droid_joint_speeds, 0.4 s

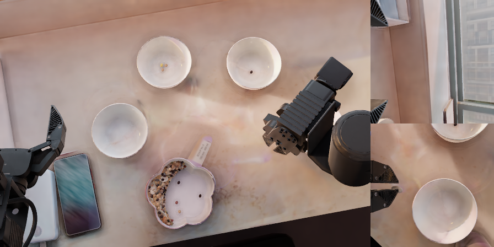R joints -72 -53 100 -128 -163 -40 -72, 336 -158 89, 0 0 -100, -77 -64 0, 11. L joints 22 23 13 -136 26 39 -3, 474 296 211, 94 -14 -31, -15 -99 -1, 108. Camera 208 54 998, 22 -4 -98, -18 -98 0

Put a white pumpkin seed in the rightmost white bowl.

[0.20, -0.37, -0.14, 0.37, 0.08, 0.72, 0.17, 0.94, 0.00, 0.00, 0.00, 0.00, 0.00, 0.00, 0.00, 0.00]
